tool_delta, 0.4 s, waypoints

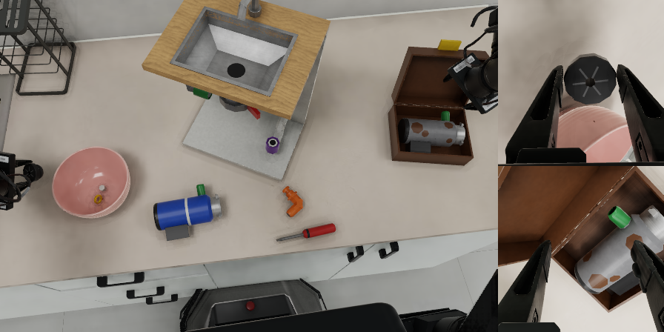R 418 630 449, 7 92 40, 58 29 -76, 61. L -445 696 303, 10 82 56, 15 -57 81, 38. Camera 763, 0 91 42, 100 0 0

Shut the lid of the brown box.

R527453477510514443499 L500500500500500500489
